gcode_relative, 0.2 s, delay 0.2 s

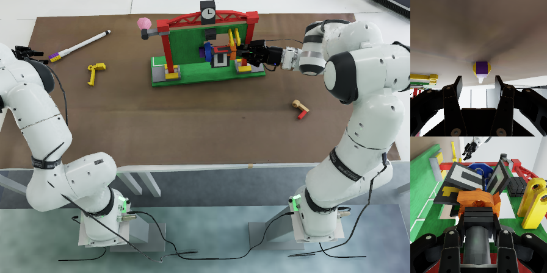R 555 -132 167, 23 97 0, 0 0 100, 37. L 640 740 43, 46 -69 -55, 83 55 0, 55. Camera -249 16 1089, 42 0 -91, -2 -100 -1

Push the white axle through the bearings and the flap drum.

T1 G91 G1 X0.0 Y0.0 Z0.0 A0.0 B0.0 C0.0 S0.0
T2 G91 G1 X-0.5 Y0.6 Z-0.6 A-0.1 B0.0 C-0.1 S55.6
